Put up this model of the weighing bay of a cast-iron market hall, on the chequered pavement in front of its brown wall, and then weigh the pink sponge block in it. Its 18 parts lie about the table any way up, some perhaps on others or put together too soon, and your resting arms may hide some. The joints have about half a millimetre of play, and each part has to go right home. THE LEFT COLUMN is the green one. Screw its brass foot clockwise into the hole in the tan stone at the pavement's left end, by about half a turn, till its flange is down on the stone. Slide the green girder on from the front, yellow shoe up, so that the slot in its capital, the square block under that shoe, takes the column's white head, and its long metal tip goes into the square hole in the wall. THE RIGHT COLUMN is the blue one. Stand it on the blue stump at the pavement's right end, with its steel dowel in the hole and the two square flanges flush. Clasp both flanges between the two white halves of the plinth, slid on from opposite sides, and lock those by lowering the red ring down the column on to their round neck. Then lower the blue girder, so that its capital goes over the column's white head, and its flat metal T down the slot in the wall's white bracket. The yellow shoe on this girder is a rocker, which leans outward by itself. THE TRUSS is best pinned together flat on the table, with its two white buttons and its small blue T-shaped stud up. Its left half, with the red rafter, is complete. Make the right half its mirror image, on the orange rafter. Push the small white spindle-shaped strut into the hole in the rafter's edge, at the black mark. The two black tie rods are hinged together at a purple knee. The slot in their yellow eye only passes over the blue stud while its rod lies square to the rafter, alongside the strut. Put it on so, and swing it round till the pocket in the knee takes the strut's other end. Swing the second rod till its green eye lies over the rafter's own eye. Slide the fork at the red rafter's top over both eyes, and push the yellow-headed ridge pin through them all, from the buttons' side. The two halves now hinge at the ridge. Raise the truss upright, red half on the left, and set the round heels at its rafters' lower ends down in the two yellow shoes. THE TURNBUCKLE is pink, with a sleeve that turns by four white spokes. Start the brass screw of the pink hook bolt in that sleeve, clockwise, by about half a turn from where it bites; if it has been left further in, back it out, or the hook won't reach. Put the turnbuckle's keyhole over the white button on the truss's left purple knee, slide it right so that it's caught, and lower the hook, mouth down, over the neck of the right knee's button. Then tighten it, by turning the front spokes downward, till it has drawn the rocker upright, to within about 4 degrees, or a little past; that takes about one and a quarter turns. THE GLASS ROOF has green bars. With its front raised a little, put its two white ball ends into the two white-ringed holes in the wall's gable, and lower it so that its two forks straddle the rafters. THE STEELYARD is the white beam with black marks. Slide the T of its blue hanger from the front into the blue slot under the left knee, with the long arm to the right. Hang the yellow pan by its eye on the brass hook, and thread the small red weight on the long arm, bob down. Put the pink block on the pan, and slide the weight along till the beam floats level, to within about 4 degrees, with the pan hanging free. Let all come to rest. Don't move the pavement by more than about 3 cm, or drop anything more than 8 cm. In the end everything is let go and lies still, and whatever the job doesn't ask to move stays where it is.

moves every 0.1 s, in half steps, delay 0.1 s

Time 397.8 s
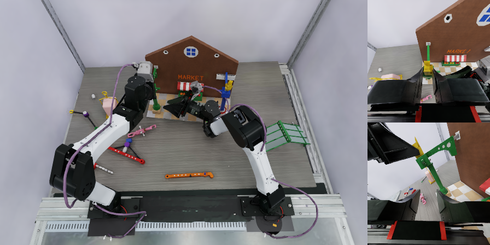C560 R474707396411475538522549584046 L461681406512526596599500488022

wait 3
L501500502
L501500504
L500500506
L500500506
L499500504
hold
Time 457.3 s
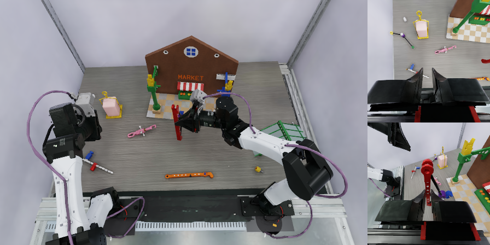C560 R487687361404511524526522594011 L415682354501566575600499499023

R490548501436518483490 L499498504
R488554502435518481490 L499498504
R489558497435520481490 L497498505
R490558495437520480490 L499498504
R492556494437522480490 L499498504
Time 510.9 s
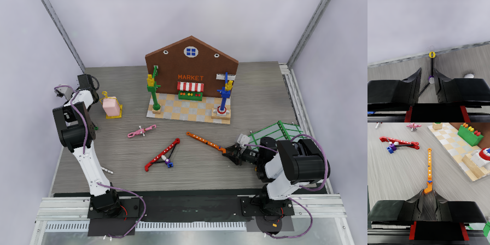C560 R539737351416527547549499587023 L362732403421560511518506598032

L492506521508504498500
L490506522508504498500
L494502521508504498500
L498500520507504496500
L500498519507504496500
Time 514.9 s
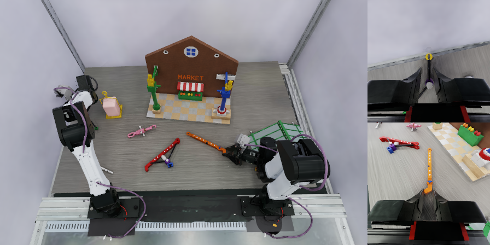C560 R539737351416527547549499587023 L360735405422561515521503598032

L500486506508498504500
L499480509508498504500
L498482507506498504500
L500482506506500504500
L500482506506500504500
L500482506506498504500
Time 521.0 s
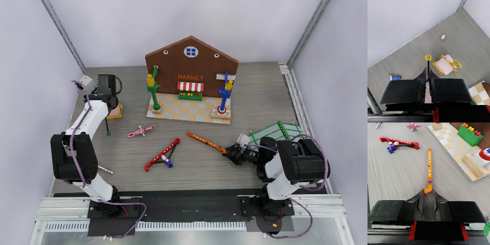C560 R539737351416527547549499587023 L400704392433558546557501582004

L592516479498534494496
L592514479498534494496
L591516477498534494496
L593518474499534496496
L594520472499534496496
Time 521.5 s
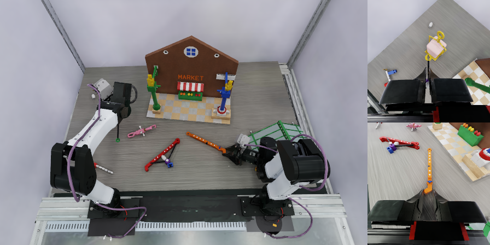C560 R539737351416527547549499587023 L417704387443559558572501570004

L590520473497534497496
L590518473499532496496
L590518473499532496496
L587520470497530497496
L587520470497530497496
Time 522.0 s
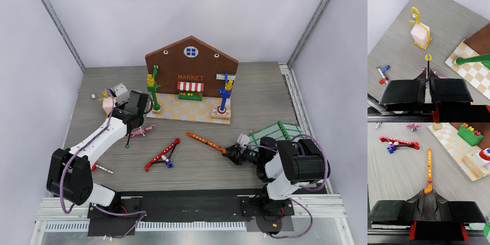C560 R539737351416527547549499587023 L435705382456559568584501554004

L586520468497530497496
L582522467495528497496
L583522465495528497496
L583522465495528497496
L581522464496526499496
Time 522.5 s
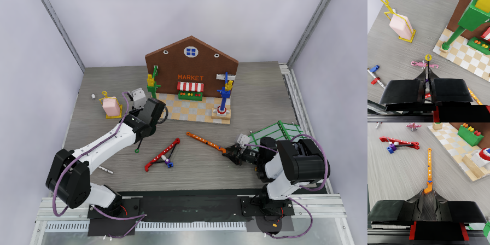C560 R539737351416527547549499587023 L453705377471559575593500536004

L581524465496528499496
L581524465494528500496
L580526468494526502496
L585526471494526502496
L590524473496528501496
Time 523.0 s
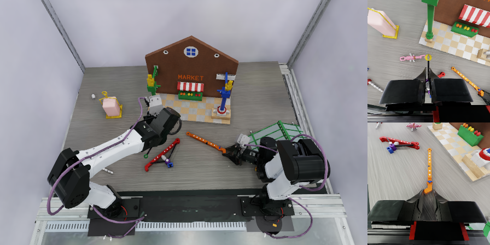C560 R539737351416527547549499587023 L469706370485559579598500518004

L591516477497526499496
L594512478499528496496
L598510479499530496496
L598510479499530496496
L601512476497532499496
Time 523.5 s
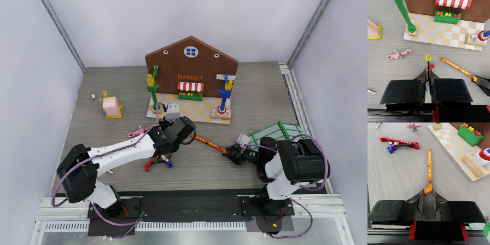C560 R539737351416527547549499587023 L484708364498560580600501502004

L605512475497534499496
L603514475497534499496
L605514473497534497496
L605514473497536497496
L605514473497536497496
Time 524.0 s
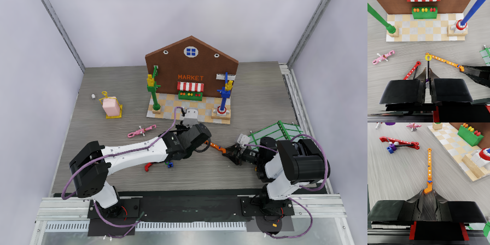C560 R539737351416527547549499587023 L501708359511560580599501486004

L607522472497536499496
L606530470497536499496
L604536471497536499496
L600548470497536499496
L596552473497534497496
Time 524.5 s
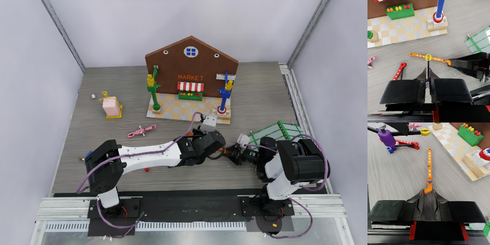C560 R539737351416527547549499587023 L517712354524560576595502469004

L591552477497532497496
L570538484498526494496
L559534487498522494496
L548532491499518492496
L543538490498516494496
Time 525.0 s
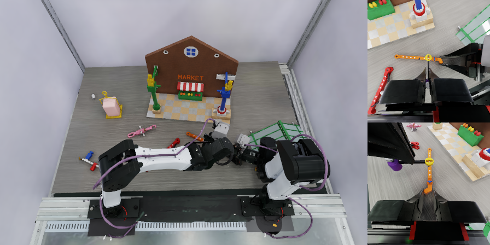C560 R539737351416527547549499587023 L527719351532561573591502458004

L534546489497514497496
L525548488497512499496
L520544489497512499496
L515540489497512499496
L509544489496512501496
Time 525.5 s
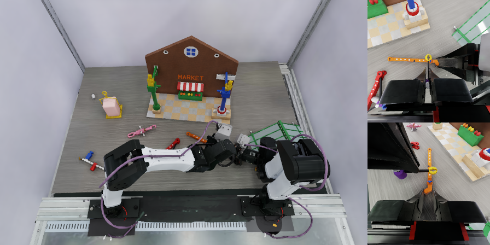C560 R539737351416527547549499587023 L531722351535559573590500457004

L509546489497510503496
L509550489497510503496
L507552489495510504496
L505546490497510503496
L505538490497510503496
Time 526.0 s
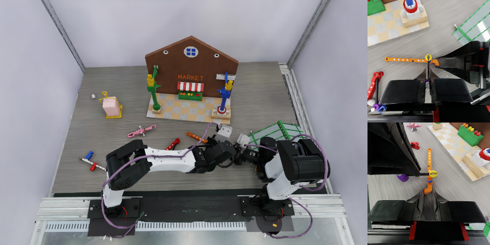C560 R539737351416527547549499587023 L531725351536559572590500456004

L505534490496510501496
L505532490496510501496
L505534488497510503496
L505534488495510504496
L505532488495510504496
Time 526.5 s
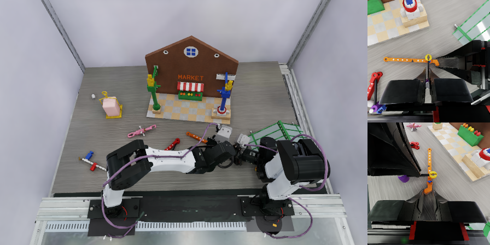C560 R539737351416527547549499587023 L531725351536559573590499456004

L505532488495510504496
L505532488495510504496
L505532488495510504496
L505532488495510504496
L503530491497508503496
L502522493497506503496
L503508497
L504498499
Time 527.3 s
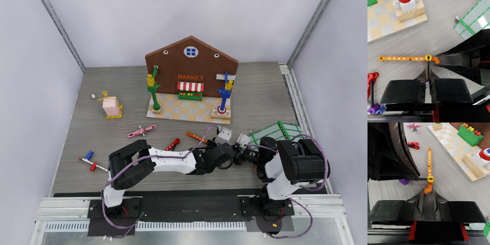C560 R539737351416527547549499587023 L531730349537561570588500453004

L504496501
L504496501
L503496501
L503496501
L503496501
L503496501
L503496501
L503496501
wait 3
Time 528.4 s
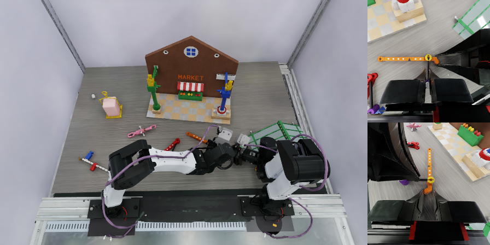C560 R539737351416527547549499587023 L532730349538561570588500452005

L500500500501500497496
L499502498503500497496
L497504497505500496496
L497504497505500496496
L499498498505500496496
L501492502
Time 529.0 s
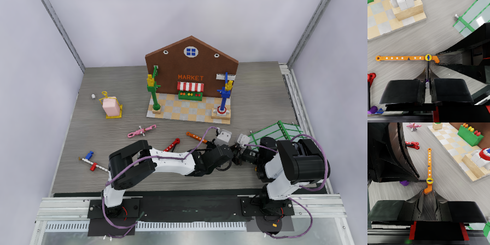C560 R539737351416527547549499587023 L531731349539560570588499452005

L501492502
L501492502
L501490502
L501490502
L501492502
L501492502
L501492502
L501492502
L501492502
L501490502
L501492502
L501494504
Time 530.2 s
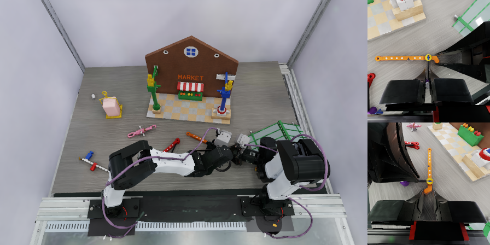C560 R539737351416527547549499587023 L531731349539559570587499452005

L499496504
L497498503
L497498503
L495500504
L494500502
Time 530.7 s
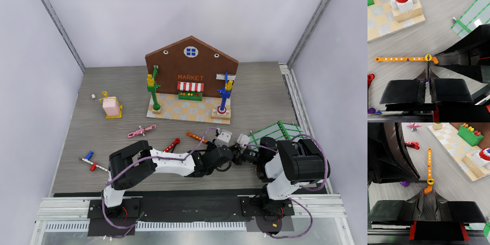C560 R539737351416527547549499587023 L532731349540558571588498452005

L494500502
L494500502
L494500502
L494500502
L494500502
L494500502
L494500502
L494500502
L494500502
L496500501
L496500501
L494500502
L494500502
L496498501
L496498501
L496498501
L496498501
L496498501
L496498501
L496498501
L496498501
hold
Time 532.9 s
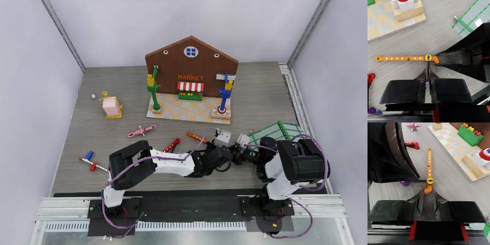C560 R539737351416527547549499587023 L531731349539558571588499452005

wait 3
L502496499
L504496499
L504496499
L502496499
hold
hold
L502496499
L502496499
L503496501
L503496501
L503496501
hold
hold
L503496501
L503496501
L503496501
L504496501
L504496501
L504498501
L504498501
L504498501
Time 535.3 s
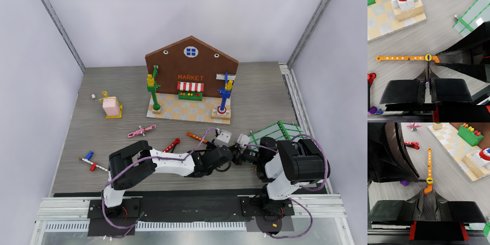C560 R539737351416527547549499587023 L531731349539559571588500452005

L504498501
L504498501
L504498501
L504498501
L504498501
L504498501
L504498501
L504498501
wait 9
L500504500
L500504500
L500504500
L500504500
L500506500
L500506500
L498506501
L497506499
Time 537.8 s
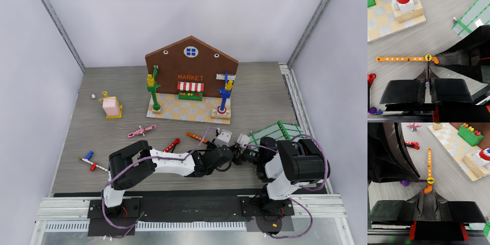C560 R539737351416527547549499587023 L532730349540558571588499452005

L497506499
L497506499
L497506499
L498506501
L497506499
L497508499
L497508499
L496508499
L496510499
L493512498
L493514498
L493514498
L491514499
L491516497
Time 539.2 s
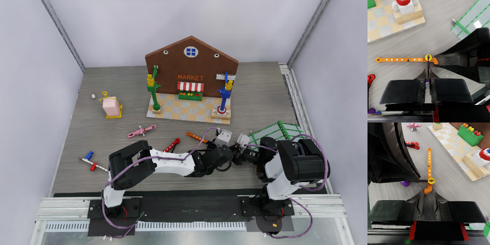C560 R539737351416527547549499587023 L532730349540557571588498452005

L491516497
L491516497
L491516497
L491516497
L491516497
L491514497
L493510498
L496508499
L498504501
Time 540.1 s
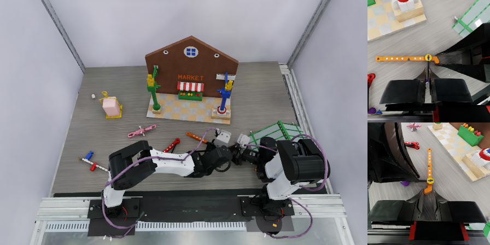C560 R539737351416527547549499587023 L531731349540558571588499452005

L498504501
L498504501
L498504501
L498504501
L498504501
L498504501
L498504501
L498504501
L500504500
L500506500
L499508498
L500508500
L500508500
L500508500
L500508500
L500508500
L500508500
L500508500
L499508498
L499508498
L501508496
L501506496
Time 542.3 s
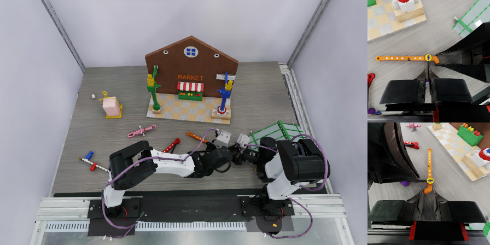C560 R539737351416527547549499587023 L531731349539557572588499452005

L501508496
L501506496
L501508496
L500510494
L500510494
L500512494
L501512496
L501510496
L500510494
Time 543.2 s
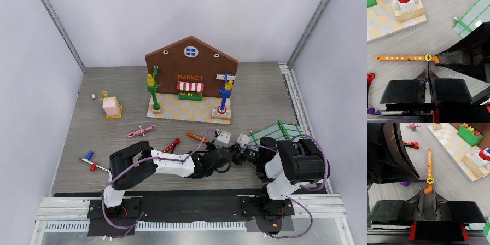C560 R539737351416527547549499587023 L531731349539557572588500453005

L500510494
L500512494
L500510494
L502510493
L502510493
L500510494
L500510494
L500510494
L500510494
L502510493
L500510494
L501508496
L499506498495502504496
L499504498495502504496
L499504498495502504496
L499504498495502504496
L499504498495502504496
L499504498495502504496
L499504498
L497504499
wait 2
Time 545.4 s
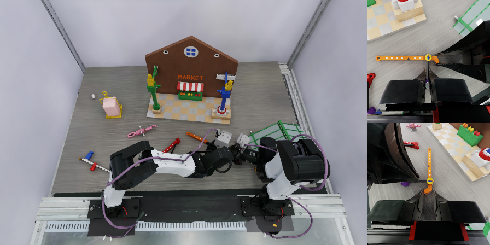C560 R539737351416527547549499587023 L532732349539558572588500452005

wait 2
L498504501
L498506501
L498508501
L498508501
L498510501
L498512501
L498512501
L498512501
L498512501
L498512501
L498512501
L498512501
L498512501
L498512501
L498512501
L498512501
L498512501
L498512501
L498512501
L498512501
L498512501
L498512501
L498512501
L498514501497500503496
L500514500
L498516501496500506496
L498516501
L498516501
L498514501
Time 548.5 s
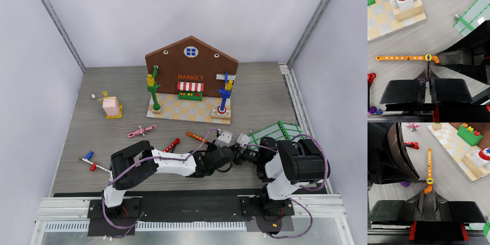C560 R539737351416527547549499587023 L532732349538559571588501452004

L498514501
L498514501
hold
hold
hold
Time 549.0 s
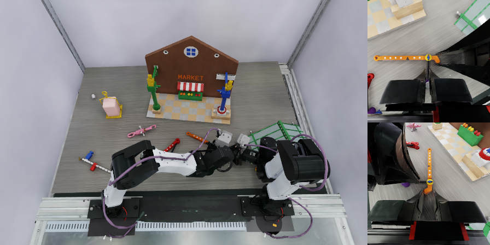C560 R539737351416527547549499587023 L532733349537561570588501452004

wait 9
L499494503
L501486504
L501486504
L501486504
L501488504
L501488504
L501488504
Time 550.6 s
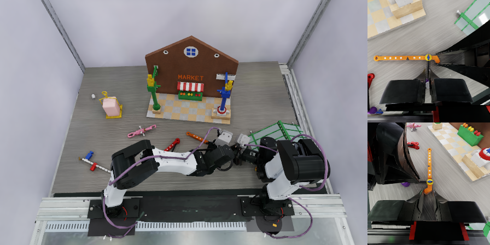C560 R539737351416527547549499587023 L532733349537562569588501452004

L501488502
L501488502
L501488502
L501488502
L501488502
L501488502
L501488502
L501490502
L501490502
L501490502
L501494502502500499514
L500500500500500500508
L500500500500500500506
L503498501
L505496503
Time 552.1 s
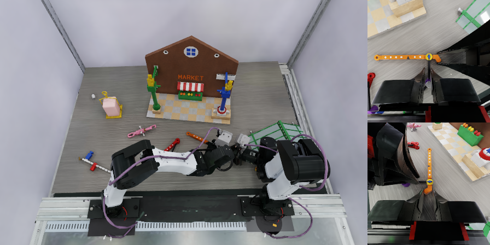C560 R539737351416527547549499587023 L531734348536563569587502452012

L505494503
L507494502
L507494502
L507494502
L508494504
L508494504
L508494504
L508494504
L508494504
L508494504
L507494502
L507494502
L505494503
L505496503
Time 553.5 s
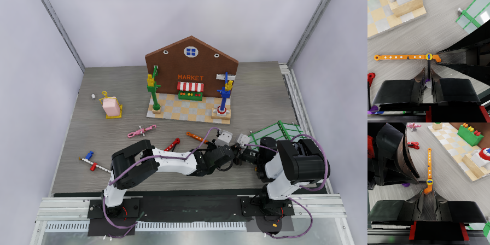C560 R539737351416527547549499587023 L531734348536563569587502452012

L505496503
L496472489501500497532
L490448474501500497532
L473420456499498498522
L461396443
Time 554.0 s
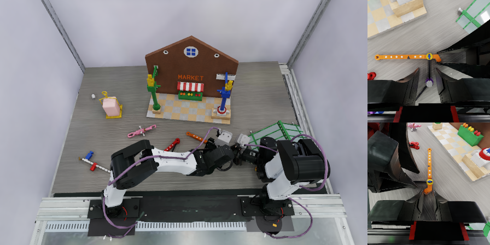C560 R539737351416527547549499587023 L530732348536563568588502452043

L444384432500494500500
L424392428501490504500
L403408434499486511500
L391418441498482513500
L383434464498480513500
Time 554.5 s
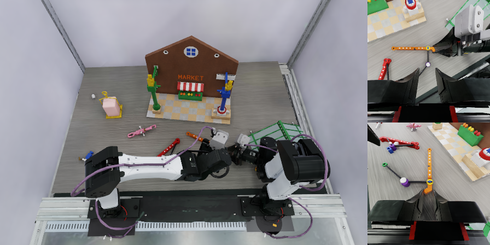C560 R539737351416527547549499587023 L523711336539562568588497452043

L381446484498480513500
L388458498499482511500
L389476513499482511500
L385492529500482513500
L386506537499480515500
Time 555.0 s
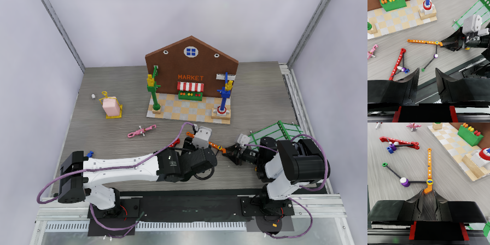C560 R539737351416527547549499587023 L507698333533564569592496460043

L390512537498482513500
L396512536497486511500
L399514532495490512500
L402512534495492512500
L405512533495494512500
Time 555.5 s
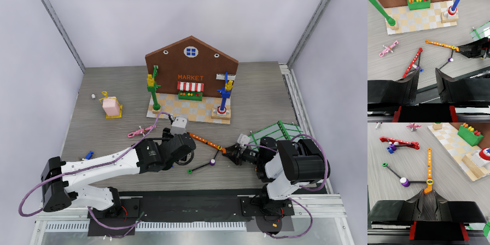C560 R539737351416527547549499587023 L489697343523565573596496474043

L409516529494496513500
L411516529494496513500
L412516528493498511500
L416518525493498511500
L416518527493498511500
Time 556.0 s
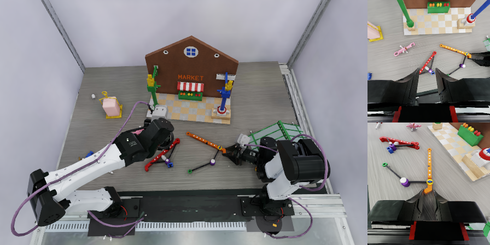C560 R539737351416527547549499587023 L472696352515566574599497483043

L421514528492500509500
L425514528492500509500
L425514528494500506500
L428514530494500506500
L429512529494500506500
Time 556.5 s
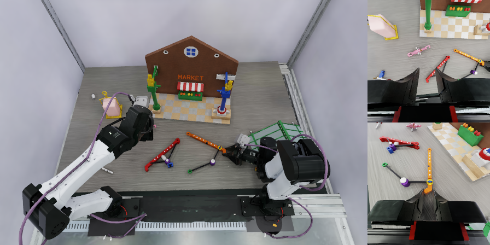C560 R539737351416527547549499587023 L455696360507569572600498493043

L431510533495502504500
L434506536495502504500
L437504539497502503500
L438502543497502503500
L439494547499502503500
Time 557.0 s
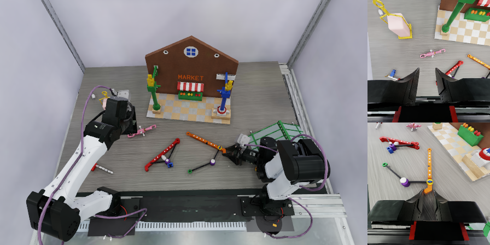C560 R539737351416527547549499587023 L438698366499572569600500501043

L440488549503502501500
L439486551503500501500
L437488552502500499500
L437488552500500500500
L435490552501500502500
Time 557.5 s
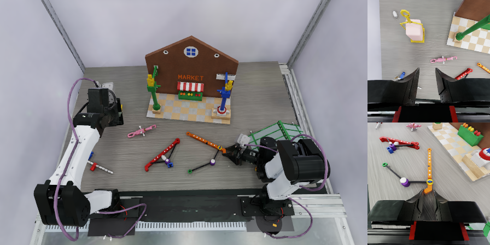C560 R539737351416527547549499587023 L423697375494574567600500509043

L435490552501500502500
L436490550503500501500
L432490551503500501500
L432490551501498502500
L434490551501498502500
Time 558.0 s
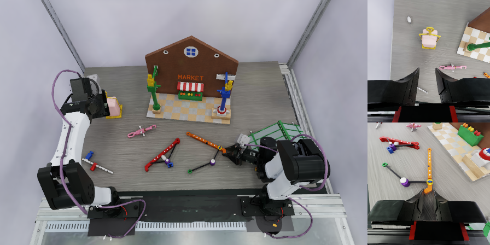C560 R539737351416527547549499587023 L408697383489575565599500517043

L435494552500498500500
L435500552498498501500
L437502552498498501500
L442514556498498501500
L447522557497498499500
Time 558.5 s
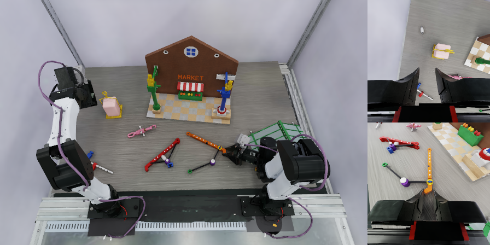C560 R539737351416527547549499587023 L393696394484575564597501524043

L452526560497498499500
L459532568500498500500
L466536572500498500500
L473538574
L475540578503498501500
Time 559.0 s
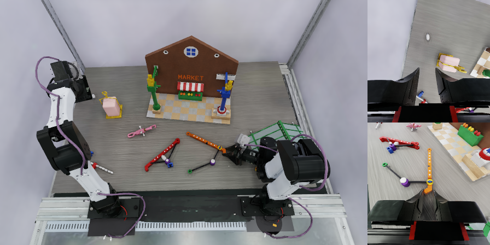C560 R539737351416527547549499587023 L384703405482578561596500527043

L477544579504496501500
L480544576505496503500
L483546577506494500500
L487546576504494501500
L487540571504494501500
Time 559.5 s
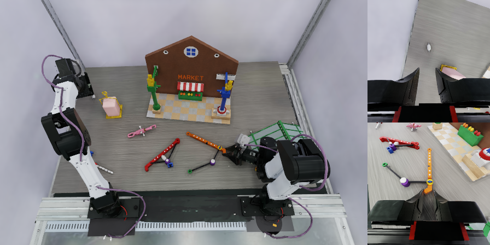C560 R539737351416527547549499587023 L379713418482578560596500529043

L491538557505496503500
L499536542
L503530535
L504520532
L505518530
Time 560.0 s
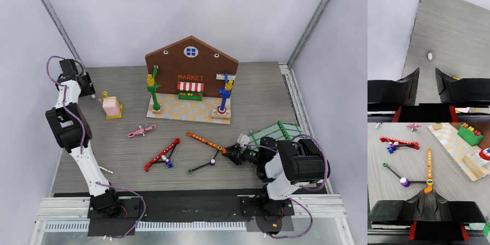C560 R539737351416527547549499587023 L376722425480578560595500531043

L506516525
L507514523
L507516523
L507516523
L507518523
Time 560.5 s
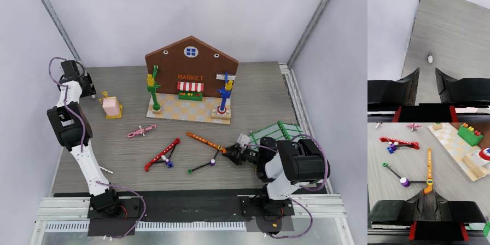C560 R539737351416527547549499587023 L375725427480577560595500531043

L509514520
L510508518
L509502516
L511500515
L511500515
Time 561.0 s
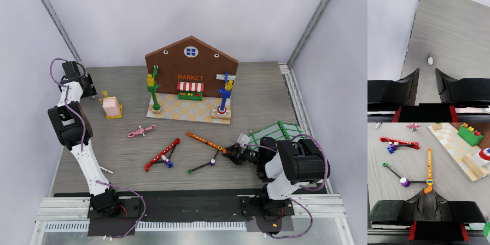C560 R539737351416527547549499587023 L375727428480577560595500531043

L510500511
L507502510
L504502507
L504502507
L504502507
L504502507
L504502507
L506502506
L504504507
L506504506
L504502505
L506502504
L506502504
L506502504
L506502504
L506502504
L506502504
L506502504
L506502504
L506502504
L506502504
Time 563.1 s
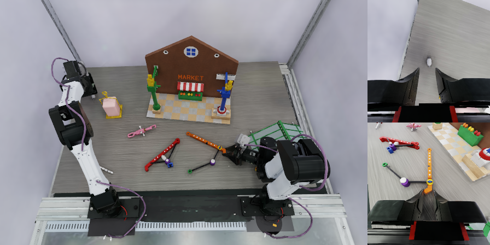C560 R539737351416527547549499587023 L376727430480577561595500531043

L503502503
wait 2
L498514507500496500500
L497526511500494500500
L497528511
L499530511499496498500
